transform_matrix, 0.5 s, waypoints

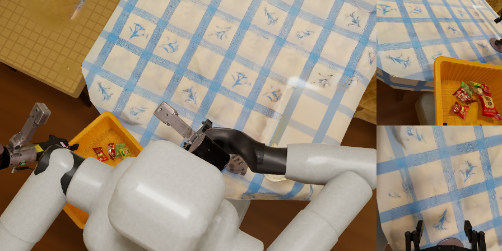R 234 44 118, 24 24 -94, 95 -26 18, 69. L 57 343 78, 50 -47 -73, -34 -88 34, 4. Camera 46 -26 1400, 16 8 -98, 45 -89 0
right matrix: 0.199 0.950 0.241 0.234 0.936 -0.257 0.241 0.044 0.291 0.178 -0.940 0.118; gripper: 0.069
left matrix: 0.798 -0.341 0.496 0.057 -0.081 -0.877 -0.473 0.343 0.597 0.337 -0.728 0.078; gripper: 0.004

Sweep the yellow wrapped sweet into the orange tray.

right matrix: 0.304 0.902 0.307 0.294 0.908 -0.372 0.195 -0.041 0.290 0.219 -0.932 0.130; gripper: 0.070
left matrix: 0.791 -0.353 0.499 0.157 -0.087 -0.874 -0.478 0.302 0.605 0.335 -0.722 0.078; gripper: 0.000
